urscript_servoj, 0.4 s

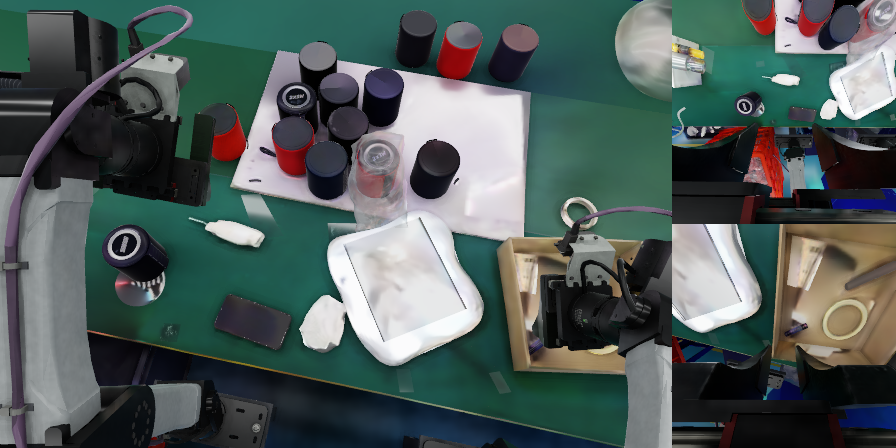R joints -19 72 58 -58 -15 -31, 230 -282 119, 35 15 -93, 26 -96 -6, 38. L joints 12 86 111 -88 6 11, 272 275 305, 47 0 -88, -1 -100 0, 87. Camera 51 19 797, 39 7 -92, 19 -98 0
servoj([-0.3359, 1.2638, 1.0077, -1.0210, -0.2615, -0.5497]) # right
rq_move(144) # right
servoj([0.2031, 1.4951, 1.9383, -1.5346, 0.0980, 0.1874]) # left
rq_move(0) # left

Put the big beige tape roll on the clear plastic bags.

servoj([-0.4818, 1.3388, 0.9867, -0.8733, -0.2721, -0.5960]) # right
rq_move(147) # right
